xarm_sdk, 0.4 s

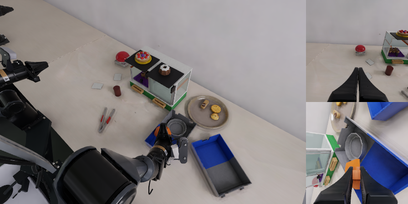R 317 -251 81, 74 23 -63, -50 -44 -75, 12. L 180 313 242, 97 4 -23, 4 -100 -1, 0. Camera 44 -403 698, 48 40 -78, 65 -76 0
right.set_servo_cartesian([317.3, -250.7, 80.8, -130.3, -11.9, -62.6])
right.set_gripper_position(100)
left.set_servo_cartesian([180.0, 313.0, 241.8, -177.6, -77.0, -0.3])
left.set_gripper_position(0)

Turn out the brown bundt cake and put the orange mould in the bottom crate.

right.set_servo_cartesian([311.3, -251.0, 71.5, -130.9, -11.2, -62.9])
right.set_gripper_position(0)
left.set_servo_cartesian([179.9, 313.0, 242.0, -177.8, -77.0, 0.0])
